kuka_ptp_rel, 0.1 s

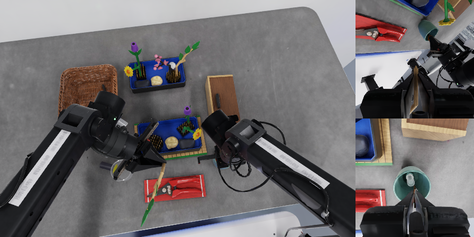R joints 30 101 72 -63 5 29, 269 -163 75, 2 -9 -100, 2 -100 9, 2. L joints -25 108 92 -73 53 -51, 265 24 188, -34 -73 -59, 54 -67 52, 7. Camera 161 0 743, 36 -5 -93, -13 -99 0

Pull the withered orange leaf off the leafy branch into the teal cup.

R: PTP_REL {A1 0.03, A2 -0.15, A3 -0.23, A4 0.24, A5 0.23, A6 0.13}
R: GRIP(15.1)
L: GRIP(0.0)
